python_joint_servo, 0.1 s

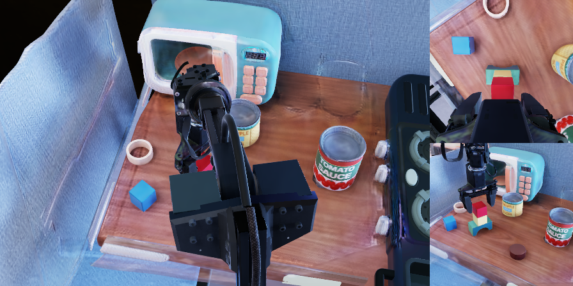R joints 20 16 9 1 63 -42, 321 121 96, -3 0 -100, 88 -47 -2, 55. Camera -108 13 730, 58 12 -80, 21 -98 0
arm.servo_j([0.354, 0.284, 0.163, 0.014, 1.107, -0.738])
arm.gripper.move(0.055)

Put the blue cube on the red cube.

arm.servo_j([0.454, 0.236, 0.118, 0.015, 1.160, -0.626])
arm.gripper.move(0.056)
